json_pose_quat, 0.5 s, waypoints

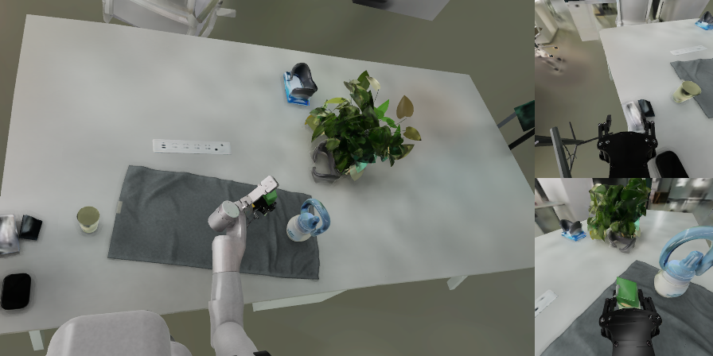R 529 -507 104, 41 -81 -43, -89 -46 1, 49. L 462 324 120, 77 -24 -60, -28 -96 2, 70. Camera 15 14 1236, 43 -39 -82, -19 -92 34
{"right": {"position": [0.529, -0.507, 0.104], "rotation": [0.281, 0.723, -0.438, 0.454], "gripper": 0.049}, "left": {"position": [0.462, 0.324, 0.120], "rotation": [0.075, 0.885, -0.121, 0.443], "gripper": 0.070}}

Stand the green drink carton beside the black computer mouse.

{"right": {"position": [0.530, -0.508, 0.120], "rotation": [0.281, 0.720, -0.440, 0.457], "gripper": 0.041}}
